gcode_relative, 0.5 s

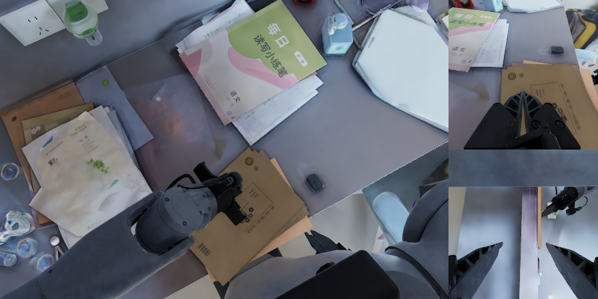R 35 -159 -27, 95 32 -3, 3 1 100, 74. L 214 -60 37, 11 -61 -79, -98 -17 0, 0. Camera 133 17 837, 20 -11 -97, -47 -88 0

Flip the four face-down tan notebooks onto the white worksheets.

T1 G91 G1 X1.5 Y-11.6 Z11.7 A2.1 B4.4 C10.3 S47.7
T2 G91 G1 X0.2 Y-2.7 Z0.2
